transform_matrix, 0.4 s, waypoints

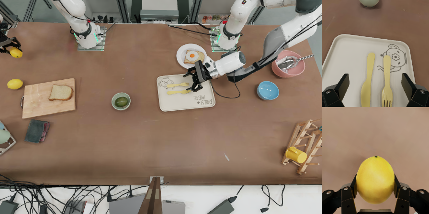R 146 -992 77, 9 3 -100, 50 -86 2, 62. L 406 174 112, 7 -74 -66, -98 -18 11, 88. Camera 884 8 1035, -33 1 -95, 0 100 1
right matrix: 0.860 0.502 0.087 0.146 0.501 -0.865 0.033 -0.992 0.092 0.015 -0.996 0.077; gripper: 0.062
left matrix: 0.198 -0.978 0.065 0.406 -0.643 -0.180 -0.744 0.174 0.740 0.105 -0.665 0.112; gripper: 0.088

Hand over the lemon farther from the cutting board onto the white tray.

right matrix: 0.825 0.551 0.128 0.171 0.541 -0.834 0.105 -0.955 0.165 -0.018 -0.986 0.145; gripper: 0.022
left matrix: 0.421 -0.904 0.074 0.408 -0.572 -0.328 -0.752 0.113 0.704 0.274 -0.655 0.134
